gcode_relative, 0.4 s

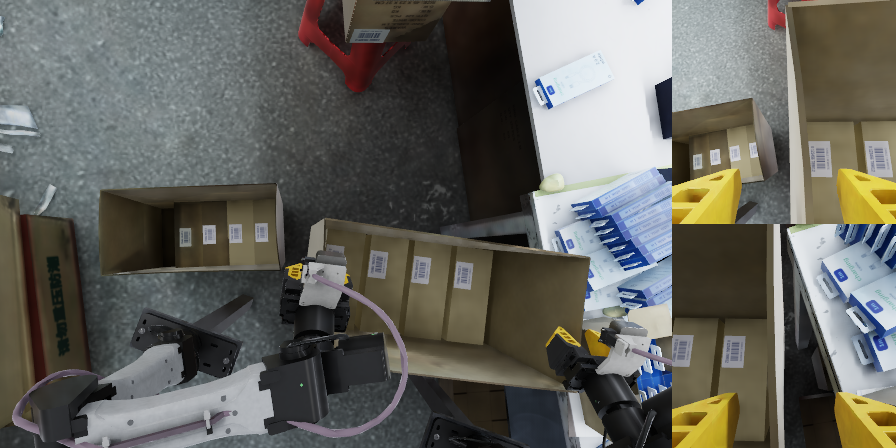R 282 -331 163, 62 20 -76, 25 -97 -5, 48. L 233 116 180, 64 21 -74, 22 -97 -9, 48. Camera 271 122 848, 7 -1 -100, 34 -94 4

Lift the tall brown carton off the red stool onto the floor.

T1 G91 G1 X0.0 Y0.0 Z0.0 A0.0 B0.0 C0.0 S6.7
T2 G91 G1 X0.0 Y0.0 Z0.0 A-0.1 B0.0 C-0.3 S6.3
